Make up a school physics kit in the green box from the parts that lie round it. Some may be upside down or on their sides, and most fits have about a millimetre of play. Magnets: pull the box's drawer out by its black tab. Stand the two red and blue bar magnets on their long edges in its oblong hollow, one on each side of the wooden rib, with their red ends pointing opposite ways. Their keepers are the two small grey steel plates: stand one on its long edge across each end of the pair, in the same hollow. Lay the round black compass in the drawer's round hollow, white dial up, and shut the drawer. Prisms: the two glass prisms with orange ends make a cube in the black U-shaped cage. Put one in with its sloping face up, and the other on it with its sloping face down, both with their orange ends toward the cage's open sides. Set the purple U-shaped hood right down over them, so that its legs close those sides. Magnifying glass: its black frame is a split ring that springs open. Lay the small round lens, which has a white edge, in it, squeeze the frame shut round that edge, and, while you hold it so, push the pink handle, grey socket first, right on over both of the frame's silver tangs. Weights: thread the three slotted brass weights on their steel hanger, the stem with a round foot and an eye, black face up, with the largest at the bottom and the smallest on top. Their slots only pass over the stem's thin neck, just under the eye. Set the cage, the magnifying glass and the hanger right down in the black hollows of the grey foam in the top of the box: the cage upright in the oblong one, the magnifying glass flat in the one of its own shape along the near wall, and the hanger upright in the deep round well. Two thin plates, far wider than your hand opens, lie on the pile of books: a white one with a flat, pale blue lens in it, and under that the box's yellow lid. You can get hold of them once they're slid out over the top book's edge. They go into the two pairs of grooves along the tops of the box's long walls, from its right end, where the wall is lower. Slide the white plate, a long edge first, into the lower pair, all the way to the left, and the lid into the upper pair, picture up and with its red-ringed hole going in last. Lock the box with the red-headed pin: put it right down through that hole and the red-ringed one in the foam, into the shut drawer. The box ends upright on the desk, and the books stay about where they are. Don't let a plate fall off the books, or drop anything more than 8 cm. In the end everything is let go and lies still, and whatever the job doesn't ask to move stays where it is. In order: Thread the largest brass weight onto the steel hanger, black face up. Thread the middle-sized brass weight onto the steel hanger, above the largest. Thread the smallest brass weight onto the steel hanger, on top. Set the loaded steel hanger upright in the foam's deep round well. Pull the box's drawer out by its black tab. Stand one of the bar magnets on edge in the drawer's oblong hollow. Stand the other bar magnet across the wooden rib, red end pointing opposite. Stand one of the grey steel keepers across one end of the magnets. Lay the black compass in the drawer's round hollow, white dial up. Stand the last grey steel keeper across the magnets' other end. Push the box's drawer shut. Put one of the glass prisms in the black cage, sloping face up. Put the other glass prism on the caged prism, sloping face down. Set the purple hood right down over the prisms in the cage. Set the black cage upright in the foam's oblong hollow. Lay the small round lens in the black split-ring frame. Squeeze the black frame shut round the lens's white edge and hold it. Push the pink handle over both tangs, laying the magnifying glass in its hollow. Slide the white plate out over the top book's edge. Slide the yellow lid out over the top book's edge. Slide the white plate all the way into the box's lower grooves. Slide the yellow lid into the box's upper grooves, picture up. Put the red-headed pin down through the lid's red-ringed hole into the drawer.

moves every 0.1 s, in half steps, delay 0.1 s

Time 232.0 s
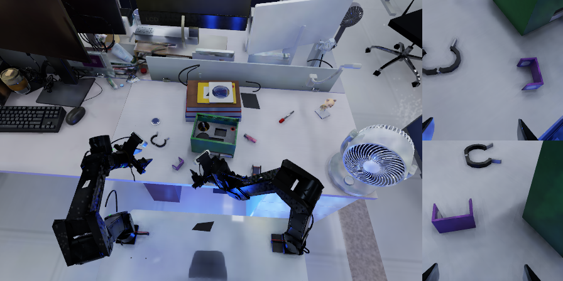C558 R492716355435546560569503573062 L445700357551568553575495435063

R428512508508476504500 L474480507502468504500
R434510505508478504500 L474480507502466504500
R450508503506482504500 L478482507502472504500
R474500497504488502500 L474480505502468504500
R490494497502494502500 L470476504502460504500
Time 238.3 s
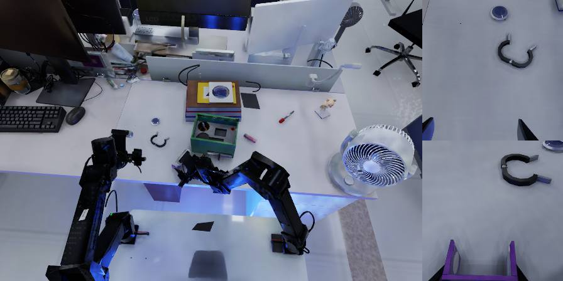C558 R475724359425544550555500584046 L432690356505571570600500493063

R542448500499504476490
R554452505503506472490
R564470507500508466490
R568476506498508464490
R566474507498506464490
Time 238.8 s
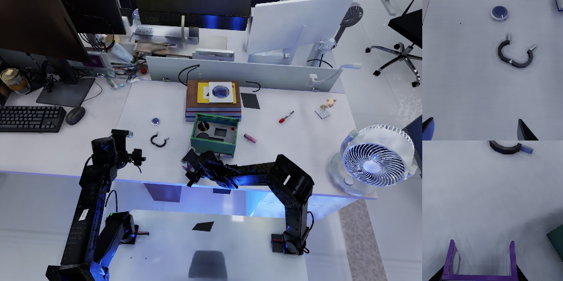C558 R490720357443567548555488582046 L432690356505571570600500493063

R564470507498502464490
R564470507498500466490
R564472507496500466490
R565472509496500466490
R564470507494500466490
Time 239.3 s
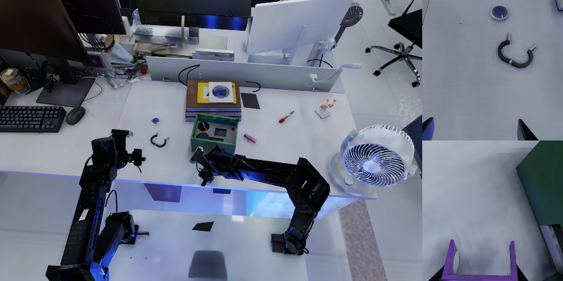C558 R507719355468585541548477584046 L432690356505571570600500493063

R564472507494498466490
R566474507492496466490
R566474505490494466490
R566474505488494467490
R566476505486492467490
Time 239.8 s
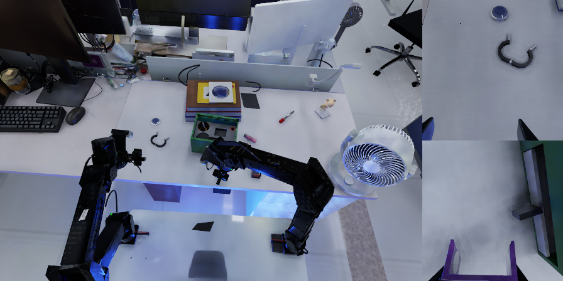C558 R525716353495596529537475589046 L432690356505571570600500493063

R566482505484492467490
R568484504484492469490
R568482504482490469490
R566482505480490471490
R562484503481490473490
